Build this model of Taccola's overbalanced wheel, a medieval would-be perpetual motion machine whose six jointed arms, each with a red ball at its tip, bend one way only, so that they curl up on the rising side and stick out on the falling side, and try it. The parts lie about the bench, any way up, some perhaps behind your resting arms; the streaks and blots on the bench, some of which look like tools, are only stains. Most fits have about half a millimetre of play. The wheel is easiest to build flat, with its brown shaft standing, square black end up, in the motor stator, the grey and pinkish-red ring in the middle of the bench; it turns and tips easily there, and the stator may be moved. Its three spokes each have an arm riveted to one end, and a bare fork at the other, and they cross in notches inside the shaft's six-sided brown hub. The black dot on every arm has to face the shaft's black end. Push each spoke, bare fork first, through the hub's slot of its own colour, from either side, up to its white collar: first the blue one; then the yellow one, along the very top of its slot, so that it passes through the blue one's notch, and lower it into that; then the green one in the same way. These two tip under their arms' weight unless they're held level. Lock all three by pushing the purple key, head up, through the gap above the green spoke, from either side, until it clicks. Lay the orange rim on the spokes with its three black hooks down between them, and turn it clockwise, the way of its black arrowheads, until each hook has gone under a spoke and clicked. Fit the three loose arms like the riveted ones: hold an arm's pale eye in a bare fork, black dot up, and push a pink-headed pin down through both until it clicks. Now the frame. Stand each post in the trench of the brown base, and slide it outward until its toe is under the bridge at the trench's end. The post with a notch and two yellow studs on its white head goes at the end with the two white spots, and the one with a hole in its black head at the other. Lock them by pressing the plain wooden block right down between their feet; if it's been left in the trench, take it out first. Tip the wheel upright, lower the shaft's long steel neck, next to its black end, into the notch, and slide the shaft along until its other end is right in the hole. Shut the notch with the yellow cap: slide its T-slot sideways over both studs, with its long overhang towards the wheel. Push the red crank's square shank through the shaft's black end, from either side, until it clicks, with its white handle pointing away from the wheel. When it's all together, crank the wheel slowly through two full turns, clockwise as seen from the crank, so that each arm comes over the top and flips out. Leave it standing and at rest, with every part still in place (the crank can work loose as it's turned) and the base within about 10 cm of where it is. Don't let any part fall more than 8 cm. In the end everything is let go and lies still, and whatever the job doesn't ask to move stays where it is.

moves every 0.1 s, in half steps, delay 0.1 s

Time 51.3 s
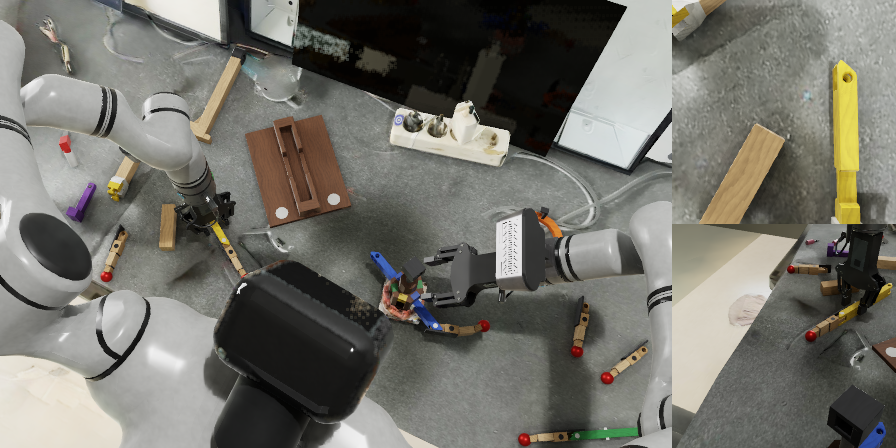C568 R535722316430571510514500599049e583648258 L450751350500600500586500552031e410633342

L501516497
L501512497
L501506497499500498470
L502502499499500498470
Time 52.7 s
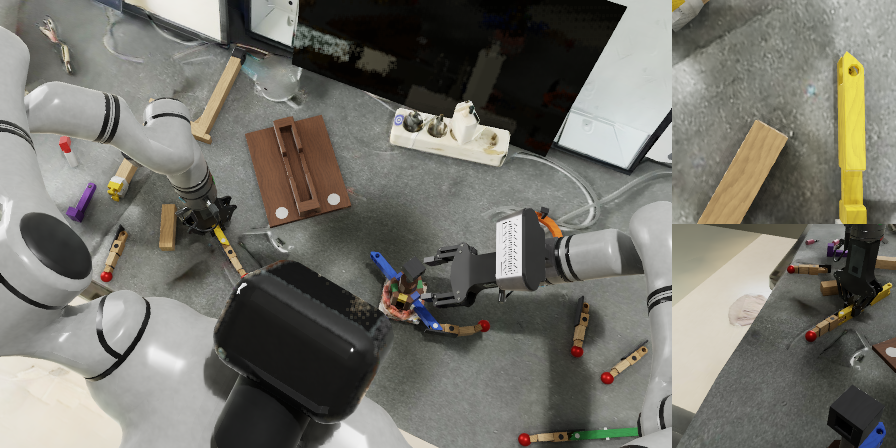C568 R535722316430571510514499599049e583649258 L450753349500600500585500552012e410635341

R467532502 L500478500
R474524503 L501454502500504500490
R480522504 L504458503502520499490
R481522503 L503472501502534499490
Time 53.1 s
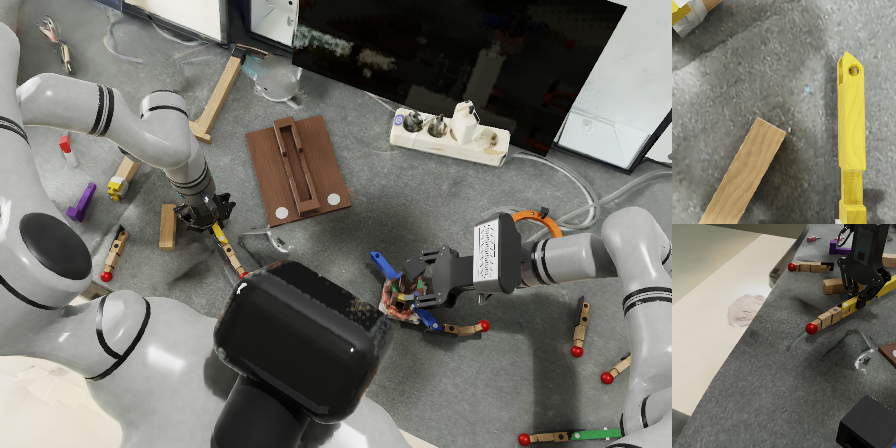C568 R529727317430570510514499599049e580652259 L450748349500600499587500548012e409631342

R489514501499500498460 L505478493500536500490
R496506500499500498460 L510478490500536500490
R500502500502500499463 L513482482500536500490
R500502500502500499475 L514482479500536500490
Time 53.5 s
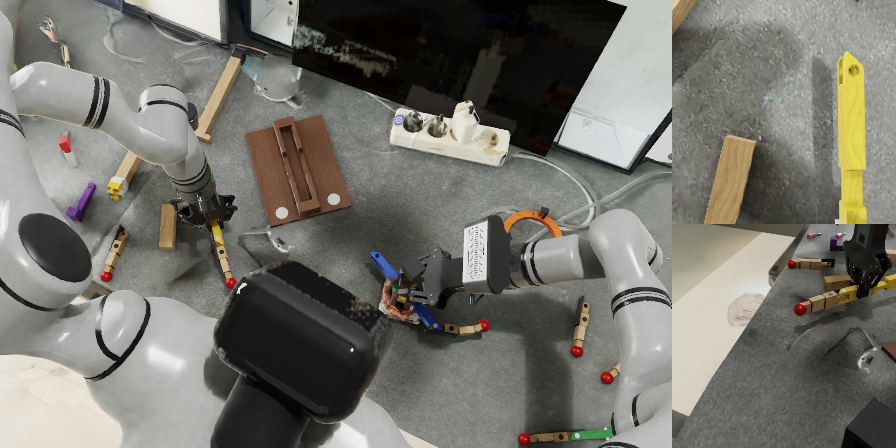C568 R527729317430571510514500599026e579653259 L452743347500600499597500524012e409627343

R503502501500500500475 L519484476500538500490
R501502502500500500475 L521484475502538499490
R501502502499516498490 L522486470502538499490e511508503
R501502502499530498490 L523488467500538500490e514512504
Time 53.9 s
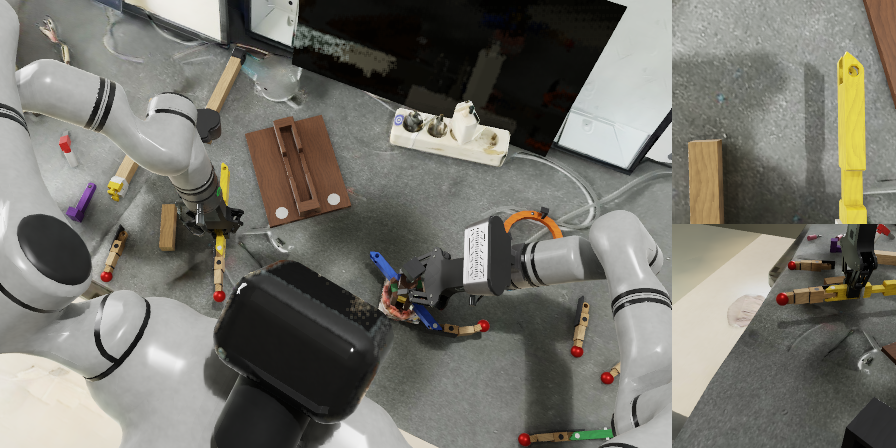C568 R527729317430571512516500599026e580654257 L455740341500600500600500496012e412625344

R507502501502534499490 L528492463500538500490
R507502501502536499490 L529492462500538500490
R507502501502536499490 L534492461500540500490
R507502501502534499490 L534492461500540500490
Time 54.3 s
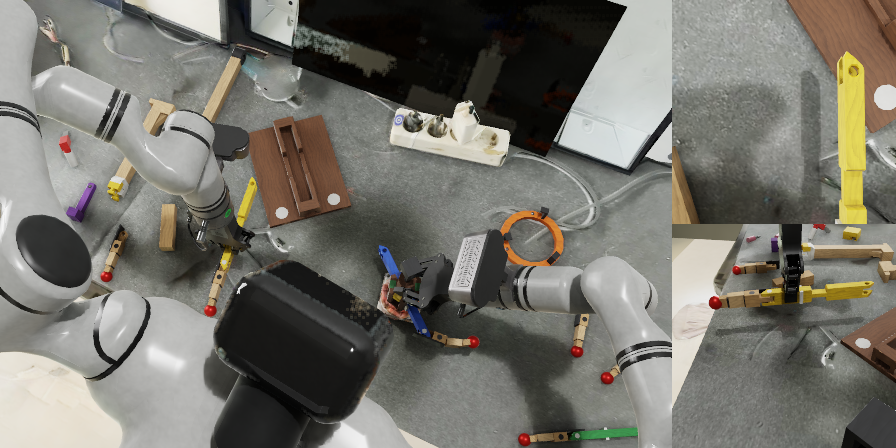C568 R526729318435571528540500592026e585656243 L460738334500600500595500469012e416627346

R505502502502536499490 L535494459499540498490
R505502502501536497490 L533494460500538500490e532526505
R507502501501534497490 L534496461500538500490e536532503
R507502501502532499490 L536498458499540498490
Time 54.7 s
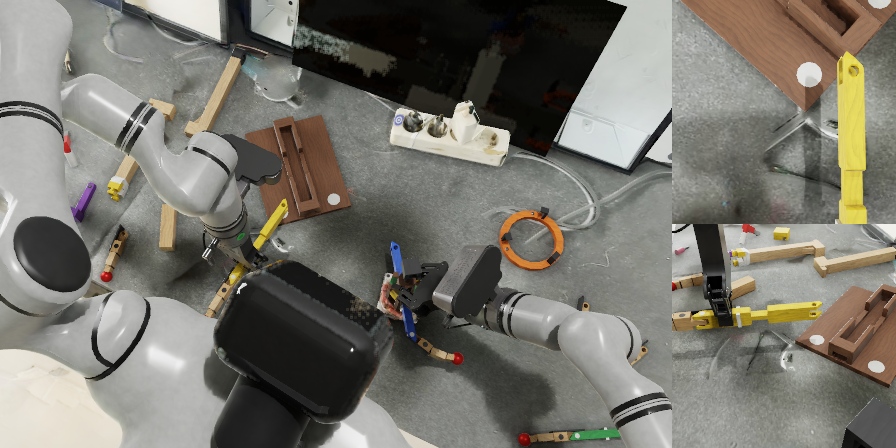C568 R527729318445571544563501578026e586658231 L466737326499600500583501444012e424630347

R507502501504534498490 L536498461499540498490
R504504500503534496490 L537498462500540500490
R502502499501532497490 L537500467500538500490
R502502499501532497490 L535500468499538498490e541524496
